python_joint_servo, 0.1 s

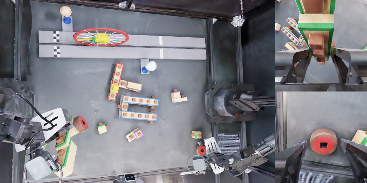R joints 60 -2 49 -2 41 46, -221 -350 17, 0 0 -100, 96 27 0, 63. L joints -19 -48 44 0 58 46, -70 241 248, -19 -55 -81, -47 78 -42, 32. Camera -4 197 870, 7 -27 -96, -2 -96 27
right.servo_j([1.051, -0.026, 0.859, -0.034, 0.723, 0.811])
right.gripper.move(0.063)
left.servo_j([-0.330, -0.842, 0.768, 0.000, 1.012, 0.797])
left.gripper.move(0.032)

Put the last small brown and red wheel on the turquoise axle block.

right.gripper.move(0.022)
left.gripper.move(0.000)
